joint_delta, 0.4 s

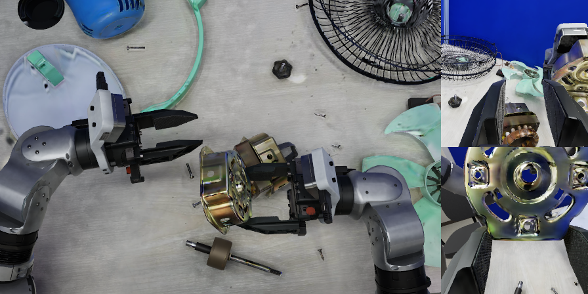R joints -8 -26 -10 -24 36 39 79, 193 -51 184, 5 100 6, 96 -4 -29, 55. L joints -37 39 -10 -9 -52 39 -56, 277 2 217, 10 -100 -2, -96 -10 25, 30. Camera 134 -21 848, 19 -2 -98, -9 -100 0

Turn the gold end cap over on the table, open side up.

R536499439509582492521459 L557448502446464488529501
